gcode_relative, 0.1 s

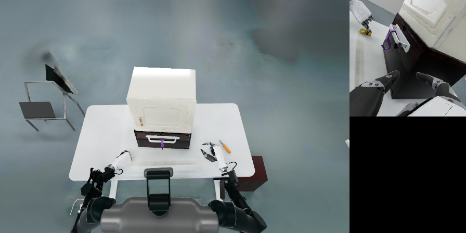R 400 -215 182, 45 88 -17, 81 -32 50, 26, tips 10 114 203, 7 167 210, -5 121 139, -23 127 137, -41 133 146. L 392 276 40, 68 22 -69, 29 -96 -2, 28, tips 4 109 199, 6 166 204, 14 120 137, 31 123 129, 49 129 136. Camera -140 -47 1267, 57 0 -82, 2 -100 1

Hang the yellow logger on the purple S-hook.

T1 G91 G1 X0.0 Y0.0 Z0.0 A0.0 B0.0 C0.0 S30.6
T2 G91 G1 X2.2 Y0.7 Z-6.0 A0.0 B0.0 C0.0 S34.2
